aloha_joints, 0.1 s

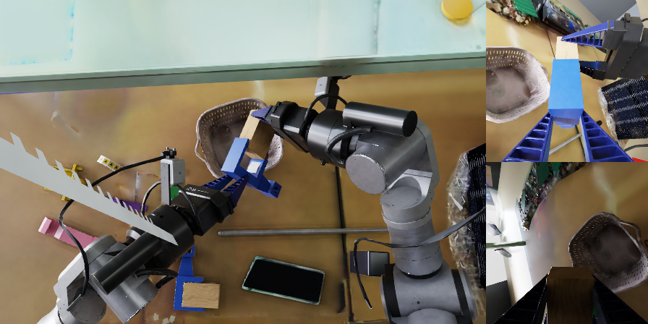R joints -45 -24 7 -98 -53 81 -31, 509 -39 233, 48 58 -66, -27 -62 -74, 54. L joints -13 35 -23 -136 32 54 36, 393 12 238, 66 -63 -40, -25 -69 67, 36. Camera 253 2 924, 24 0 -97, 0 -100 0
[-0.227, 0.603, -0.396, -2.378, 0.554, 0.944, 0.635, 0.35, -0.786, -0.412, 0.117, -1.704, -0.928, 1.411, -0.536, 0.52]

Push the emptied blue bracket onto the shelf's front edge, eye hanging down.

[-0.199, 0.611, -0.391, -2.410, 0.550, 0.945, 0.635, 0.00, -0.801, -0.415, 0.110, -1.669, -0.934, 1.401, -0.552, 0.12]
